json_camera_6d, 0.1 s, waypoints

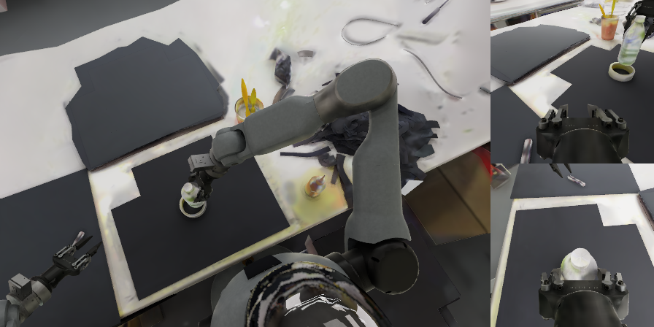R -183 100 929, -50 48 72, -34 -87 34, 67. L -497 255 892, 36 -46 81, 89 42 -16, 39. Camera 1056, 0 -36 -93
{"right": {"position": [-0.183, 0.100, 0.929], "rotation": [-0.798, 0.078, -0.598, -0.344, -0.873, 0.345], "gripper": 0.067}, "left": {"position": [-0.497, 0.255, 0.892], "rotation": [0.268, -0.786, -0.558, 0.894, 0.419, -0.161], "gripper": 0.039}}

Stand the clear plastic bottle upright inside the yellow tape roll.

{"right": {"position": [-0.189, 0.101, 0.929], "rotation": [-0.793, 0.084, -0.604, -0.348, -0.876, 0.335], "gripper": 0.026}, "left": {"position": [-0.495, 0.254, 0.892], "rotation": [0.267, -0.786, -0.557, 0.895, 0.417, -0.159], "gripper": 0.039}}
